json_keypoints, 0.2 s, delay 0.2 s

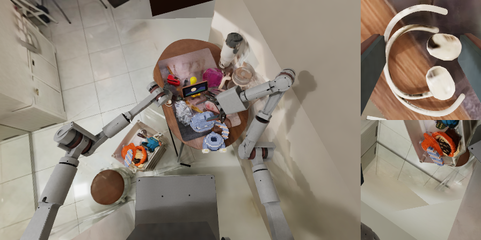R 510 -137 265, 0 64 -77, -72 -53 -44, 78. L 685 18 18, 25 -16 -96, -32 -94 7, 51. Camera 284 -37 958, 27 -1 -96, -3 -100 0
{"right": {"points": [510.6, -213.8, 357.0, 545.3, -110.6, 286.8, 474.8, -162.5, 243.6]}, "left": {"points": [655.2, 36.5, 132.4, 673.4, -15.9, 20.3, 696.0, 50.9, 15.0]}}

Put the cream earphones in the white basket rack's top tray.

{"right": {"points": [510.7, -213.6, 357.1, 545.3, -110.5, 286.8, 474.8, -162.5, 243.6]}, "left": {"points": [645.0, 41.0, 167.9, 669.6, 8.5, 54.1, 678.9, 36.3, 51.9]}}
